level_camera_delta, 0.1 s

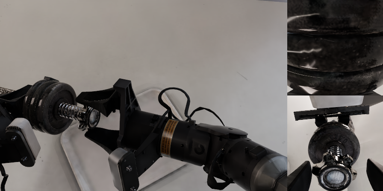R -88 460 213, -91 23 34, -7 -91 42, 68. L -209 503 274, 41 31 86, 10 92 -38, 23. Camera 647, 0 88 48, 100 0 0

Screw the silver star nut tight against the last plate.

R501505502563486474499 L506473503510502492477
